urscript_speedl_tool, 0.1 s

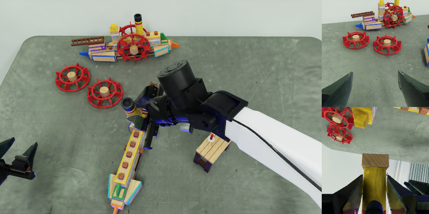R -69 476 314, -72 62 32, -22 23 -95, 28. L -337 527 255, 21 36 91, 98 -1 -22, 59. Camera 715, 0 82 57, 100 0 0

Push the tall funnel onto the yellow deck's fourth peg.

speedl(in_tool([0.095, 0.113, 0.103, -0.27, -0.03, 0.29]), a=5) # right
rq_move(255) # right
speedl(in_tool([0.000, 0.000, 0.000, 0.00, 0.00, 0.00]), a=5) # left
rq_move(80) # left
